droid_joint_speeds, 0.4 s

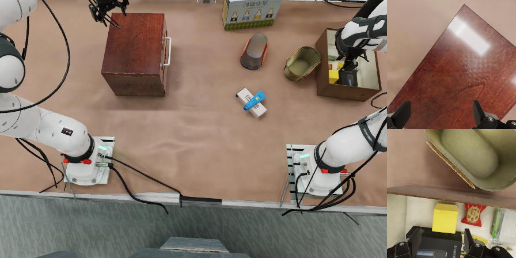R joints 23 0 -38 -143 -1 143 -103, 448 -651 130, -1 -2 -100, 100 -2 -1, 65. L joints -16 -8 0 -120 -2 110 -54, 488 382 331, 0 0 -100, 63 -77 0, 88. Camera -248 27 1080, 34 2 -94, 4 -100 0

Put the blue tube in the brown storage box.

[0.02, -0.50, 0.31, -0.20, -0.25, -0.28, 0.24, 0.34, 0.00, 0.00, 0.00, 0.00, 0.00, 0.00, 0.00, 0.00]
